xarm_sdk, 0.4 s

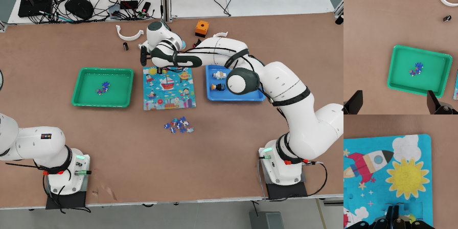R 531 62 20, 0 0 -100, 100 -2 0, 5. L 530 491 506, 0 4 -100, 10 -99 -4, 90. Camera -233 9 1076, 41 0 -91, -4 -100 -1
right.set_servo_cartesian([531.4, 62.1, 20.5, -179.7, 0.1, 89.0])
right.set_gripper_position(50)
left.set_servo_cartesian([530.1, 491.4, 505.8, -177.8, -0.4, 5.9])
left.set_gripper_position(850)

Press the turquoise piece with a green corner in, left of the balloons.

right.set_servo_cartesian([531.5, 62.2, 44.6, -179.9, 0.2, 88.9])
right.set_gripper_position(324)
